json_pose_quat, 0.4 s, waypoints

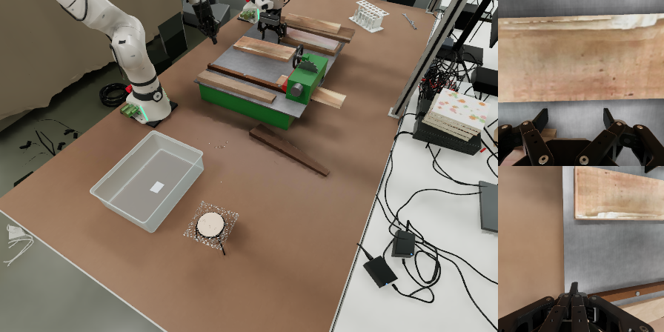R 111 -158 200, 32 0 -95, 95 3 32, 0. L 278 106 116, -4 1 -100, -100 -5 4, 87. Camera 862 -1145 868, -30 52 -80, 87 49 -1
{"right": {"position": [0.111, -0.158, 0.200], "rotation": [0.116, 0.687, 0.708, 0.114], "gripper": 0.000}, "left": {"position": [0.278, 0.106, 0.116], "rotation": [0.008, 0.723, -0.691, -0.018], "gripper": 0.087}}

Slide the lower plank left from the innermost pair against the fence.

{"right": {"position": [0.093, -0.157, 0.144], "rotation": [0.112, 0.693, 0.703, 0.111]}, "left": {"position": [0.280, 0.081, 0.107], "rotation": [0.000, 0.721, -0.693, -0.001], "gripper": 0.088}}
